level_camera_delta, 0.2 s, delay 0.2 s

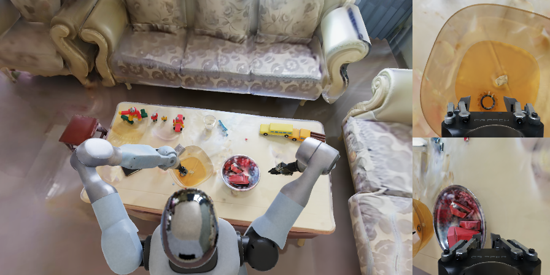R 360 1210 532, -59 79 15, 77 61 -19, 17. L -122 1283 574, 18 96 19, 74 0 -67, 60. Camera 1331, 1 85 53, 100 -1 0

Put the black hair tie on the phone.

R500500500500500500501 L498508496500501501499
